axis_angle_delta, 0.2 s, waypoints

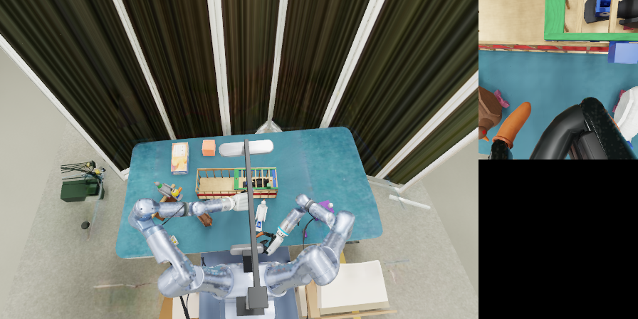R 186 -54 67, 43 57 -70, -89 16 -42, 30, tips -37 93 116, -59 118 140, -43 77 79, -57 76 66, -73 78 57. L 364 18 141, 21 20 -96, 0 -98 -20, 65, tips 17 83 131, 33 143 143, 30 84 80, 44 81 69, 59 84 56. Camera -103 22 1354, 51 -1 -86, -6 -100 -2

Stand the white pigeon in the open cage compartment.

right position: 0.0 0.0 0.0; rotation: 0.30 -0.77 -0.57 0.1; gripper: 3.5; thumb: 0.0 0.0 0.0; index: 0.0 0.0 0.0; little: 0.0 0.0 0.0
left position: -0.5 -2.1 -0.5; rotation: 0.18 0.17 -0.97 2.8; gripper: 7.1; thumb: 0.0 0.0 0.0; index: 0.0 0.0 0.0
